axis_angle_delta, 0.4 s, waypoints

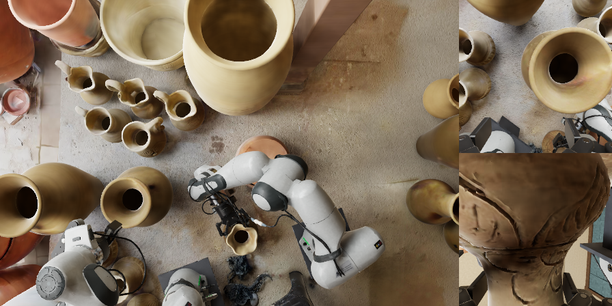R 102 14 149, -98 -20 1, 20 -98 3, 89. L 321 382 558, 4 -3 -100, 63 -78 5, 89. Camera 410 -59 1612, 4 0 -100, -35 -94 -1

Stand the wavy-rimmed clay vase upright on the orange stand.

right position: -1.3 -0.1 0.1; rotation: 0.92 -0.10 -0.38 1.4; gripper: 9.0
left position: 0.0 0.0 0.0; gripper: 9.0
